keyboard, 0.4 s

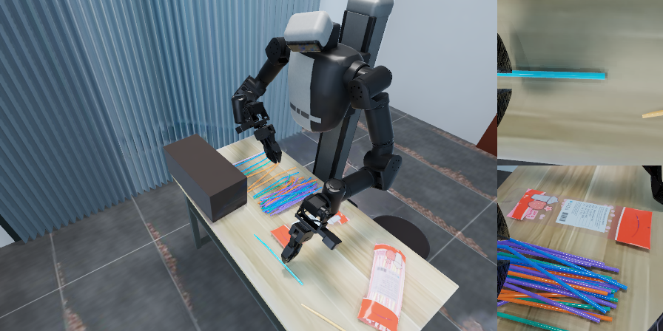R 127 816 991, 41 76 -51, -59 64 49, 18. L 141 963 584, -35 89 -28, -70 -45 -56, 13. Camera 997, 0 65 76, 100 0 0

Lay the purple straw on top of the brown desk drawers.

L> d15 r34 w12 e3 j1 z19
